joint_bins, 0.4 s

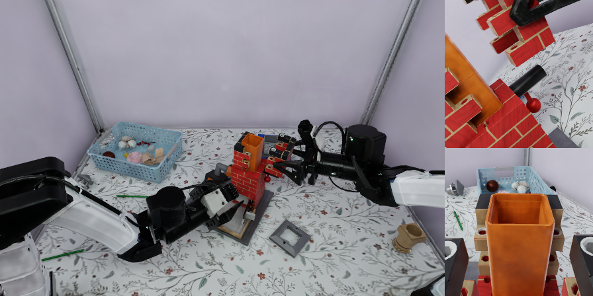R joints 26 81 40 27 -34 -10, 322 -133 228, 48 86 -20, 88 -48 4, 74. L joints -63 102 36 61 -12 30, 244 3 176, 63 -77 -7, -68 -51 -53, 61. Camera -184 17 678, 77 1 -64, 1 -100 -1

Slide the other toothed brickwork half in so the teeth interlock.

132 136 133 130 131 129 167 128 128 128 128 128 128 170
